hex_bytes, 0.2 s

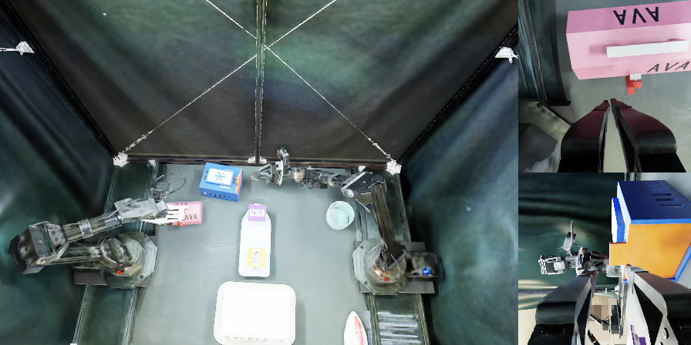R 5 1142 538, -100 -1 -1, -1 100 0, 27. L -307 1158 353, 0 99 14, 100 0 2, 0. Camera 1255, 2 90 43, 100 -2 0

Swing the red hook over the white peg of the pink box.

8008008008008008009067E58198E48217F37A8FFF
